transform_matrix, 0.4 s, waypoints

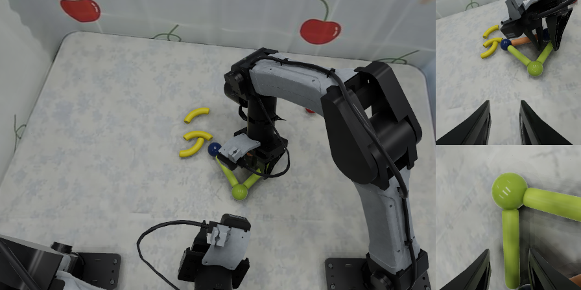R 221 -80 29, -54 -4 -84, 61 67 -42, 42. L 71 19 124, 83 4 -56, -12 -96 -26, 33. Camera -11 2 696, 40 2 -92, 2 -100 -1
right matrix: -0.576 0.613 -0.541 0.221 0.745 0.666 -0.038 -0.080 0.337 -0.425 -0.840 0.029; gripper: 0.042
left matrix: 0.551 -0.124 0.825 0.071 -0.284 -0.958 0.045 0.019 0.785 -0.259 -0.563 0.124; gripper: 0.033

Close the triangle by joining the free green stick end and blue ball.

right matrix: -0.464 0.783 -0.413 0.219 0.854 0.520 0.026 -0.116 0.235 -0.341 -0.910 0.124
left matrix: 0.629 -0.161 0.760 0.082 -0.291 -0.956 0.039 0.011 0.721 -0.245 -0.648 0.126; gripper: 0.032
